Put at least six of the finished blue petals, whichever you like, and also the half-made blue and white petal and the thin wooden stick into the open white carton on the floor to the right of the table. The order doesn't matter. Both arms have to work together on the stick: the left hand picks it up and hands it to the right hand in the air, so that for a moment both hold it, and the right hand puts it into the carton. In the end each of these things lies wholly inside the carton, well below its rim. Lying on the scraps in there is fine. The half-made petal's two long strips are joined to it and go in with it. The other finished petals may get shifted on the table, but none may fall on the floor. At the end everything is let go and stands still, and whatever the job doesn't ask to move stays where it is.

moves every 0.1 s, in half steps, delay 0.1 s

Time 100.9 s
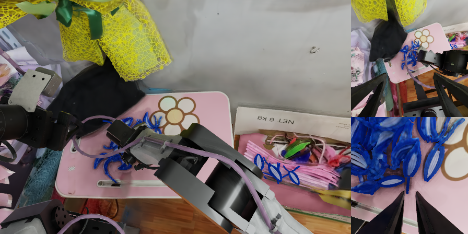C563 R461684306493598521592498540021 L429602304518587545593500463089

R492522500
R496520496502500502500
R500524492
R505530488498500498500
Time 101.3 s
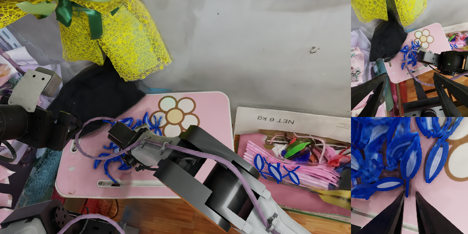C563 R461685307492597522592499539021 L429602304518587545593500463089

R509536486
R511540484496500496500
R511538484496500496495
R509534484498498496495
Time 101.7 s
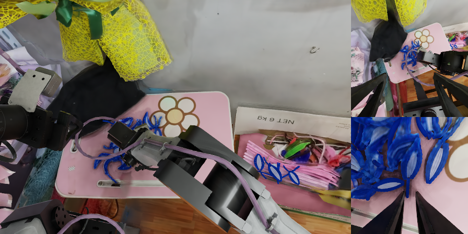C563 R460685307492597522592499538019 L429602304518587545593500463089

R511528486498500498495
R508522490498500498495
R511524488498500498495
R513524489498500498495
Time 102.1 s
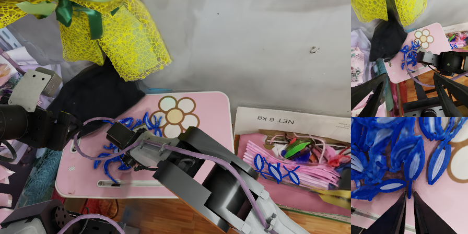C563 R459685307491597522592499539012 L429602304518587545593500463089

R513524489498500496495
R515524489498500496495
R517524489496500496495
R517524489
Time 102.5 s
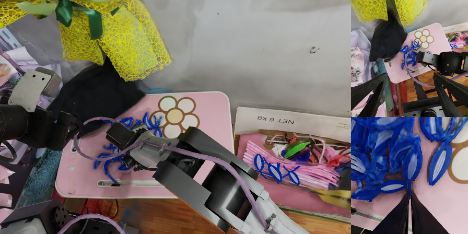C563 R459685307491597523592500538003 L429602304518587545593500463089

R517524487496498496500
R515524487496498496500
R508492494498498496500
R500458500500498498508
R520414499
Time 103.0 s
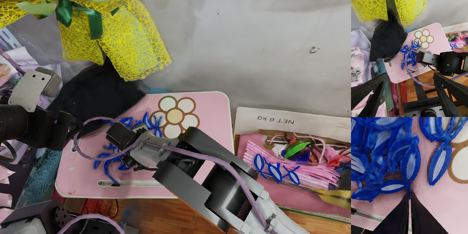C563 R459685307491597523592500538003 L429602304518587545593500463089

R538370498
R582362502502500502500
R603364519508504510500
R631400526509508512500
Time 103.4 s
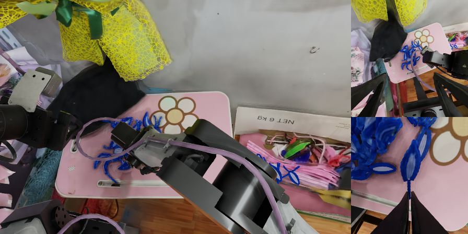C563 R471676302497598518592496538003 L429602304518587545593500463089

R637434527509508514500
R631454522511508515500
R625458520511506517500
R621454526515506519500
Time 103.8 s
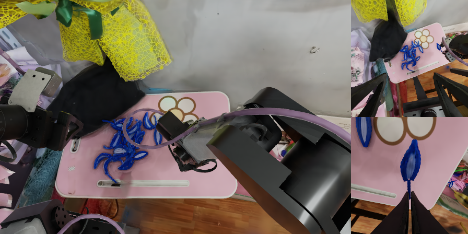C563 R504671300502599516595494529003 L429602304518587545593500463089

R621454532517506519500
R623470534517506517500
R623484532517504517500
R619514530517502515500
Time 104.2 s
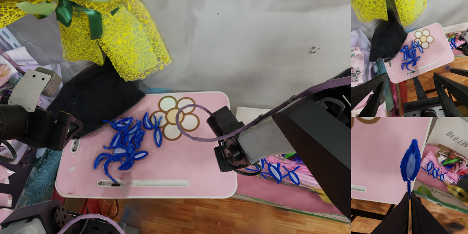C563 R527670299501599516598496521003 L429602304518587545593500463089

R617534530517502513500
R596564537520498511500
R585598532518496509500
R561622527516492509500
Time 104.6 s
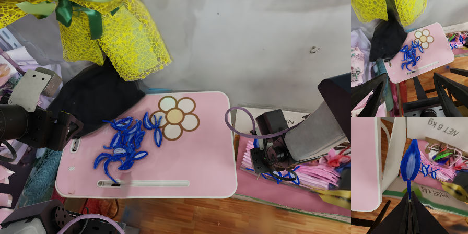C563 R552683298501599517599497511003 L429602304518587545593500463089

R545630532518490509500
R520634551522490509500
R507636560524490507500
R495628558524490507500
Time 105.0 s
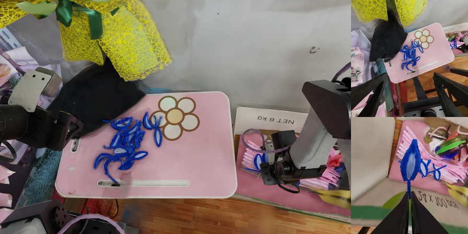C563 R560710295500599516599498512003 L429602304518587545593500463089

R492620548520492507500
R488582539516494507500
R490552536514496507500
R490514538512496507514
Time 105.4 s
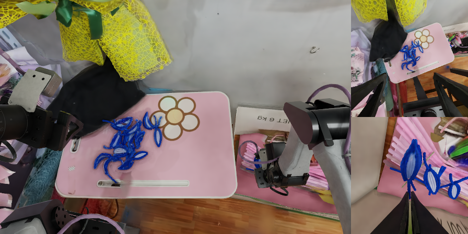C563 R559728298499598520599498514003 L429602304518587545593500463089

R490498534510496504513
R491490524508498504508
R493490520506498504500
R493490518506498504500
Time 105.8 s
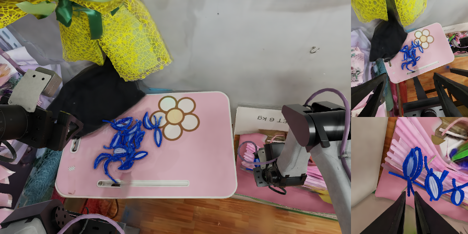C563 R559730299498598522599498514016 L429602304518587545593500463089

R493490520506498504500
R493490518506498504500
R493490516506498504500
R495492516
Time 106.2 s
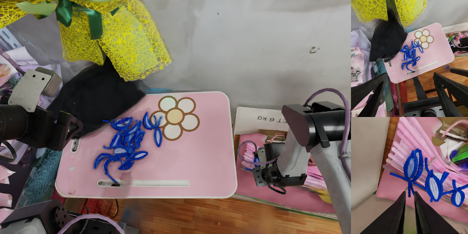C563 R558730300497597523599499515016 L429602304518587545593500463089

R497492514
R499494512
R502494510
R502494510
